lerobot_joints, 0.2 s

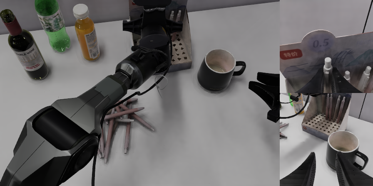R joints -29 83 -23 -85 -58 37, 306 -267 170, 74 57 -36, 61 -79 0, 25. L joints -46 143 -123 71 37 -82, 554 -65 155, 90 -11 -41, -13 -99 -2, 9. Camera 13 38 697, 49 -7 -87, -13 -99 0
{"right_j1.pos": -28.7, "right_j2.pos": 82.9, "right_j3.pos": -23.1, "right_j4.pos": -84.6, "right_j5.pos": -58.2, "right_j6.pos": 37.3, "right_grip.pos": 26, "left_j1.pos": -45.8, "left_j2.pos": 142.9, "left_j3.pos": -123.3, "left_j4.pos": 70.9, "left_j5.pos": 36.5, "left_j6.pos": -81.9, "left_grip.pos": 9}

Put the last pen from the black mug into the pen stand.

{"right_j1.pos": -28.7, "right_j2.pos": 82.9, "right_j3.pos": -23.1, "right_j4.pos": -84.6, "right_j5.pos": -58.2, "right_j6.pos": 37.3, "right_grip.pos": 25, "left_j1.pos": -45.8, "left_j2.pos": 143.4, "left_j3.pos": -122.3, "left_j4.pos": 72.3, "left_j5.pos": 36.1, "left_j6.pos": -83.9, "left_grip.pos": 0}
